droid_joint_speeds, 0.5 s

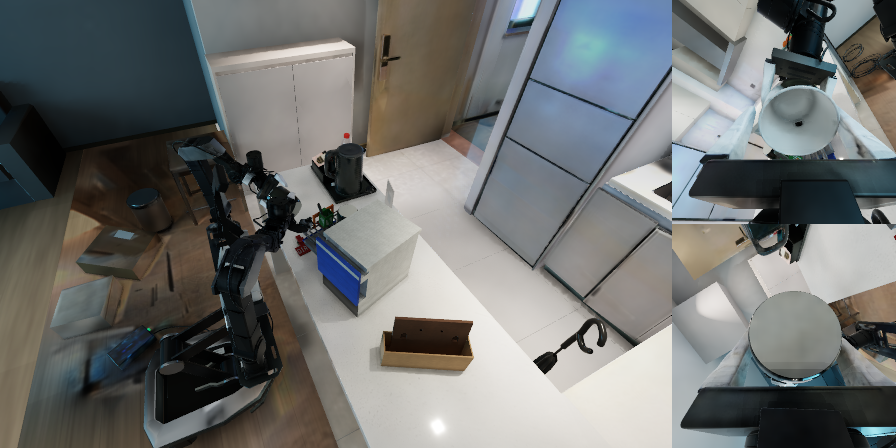R joints 54 94 -56 -24 10 109, 245 41 302, 39 88 -27, -49 -5 -87, 93. L joints -31 80 -29 -52 -45 51, 223 79 318, 26 -97 1, -64 -18 -75, 101. Camera 87 -825 1055, 27 66 -70, 93 -38 0

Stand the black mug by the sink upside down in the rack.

[0.00, 0.00, -0.01, 0.03, 0.00, 0.00, 0.48, 0.32, -0.19, 0.11, 0.08, -0.31, -0.01, 0.04]
